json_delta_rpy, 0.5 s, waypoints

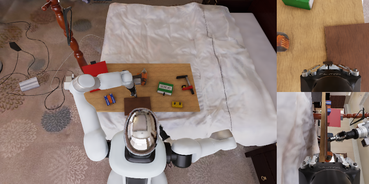R 324 -95 138, 84 54 0, 0 0 100, 42. L 514 47 146, 1 -26 -97, -100 -6 0, 0. Camera -168 6 1376, 51 2 -86, 5 -100 1

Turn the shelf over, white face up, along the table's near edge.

{"right": {"position": {"x": 52.8, "y": 26.7, "z": 1.9}, "rotation": {"roll": 0.0, "pitch": -0.1, "yaw": 1.0}, "grip": 0.41}, "left": {"position": {"x": -0.1, "y": -0.1, "z": 0.0}, "rotation": {"roll": 0.0, "pitch": 0.0, "yaw": 0.1}}}
